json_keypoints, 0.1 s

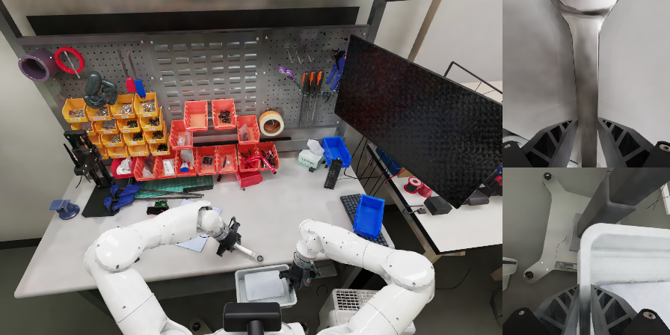R 280 -157 -27, -34 19 -92, -12 96 24, 8. L 432 59 38, 11 -39 -92, 82 -48 31, 17. Camera -104 7 1058, 70 0 -71, 0 -100 0
{"right": {"points": [321.4, -179.8, 83.5, 281.9, -170.6, -30.3, 278.5, -143.9, -23.6]}, "left": {"points": [418.7, 104.8, 147.5, 447.5, 49.6, 43.2, 417.3, 67.5, 31.9]}}

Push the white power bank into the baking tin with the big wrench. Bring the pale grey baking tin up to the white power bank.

{"right": {"points": [321.6, -179.2, 84.9, 281.8, -166.0, -28.0, 279.4, -146.7, -23.1]}, "left": {"points": [420.1, 104.3, 148.4, 441.9, 52.7, 41.8, 425.5, 62.4, 35.7]}}
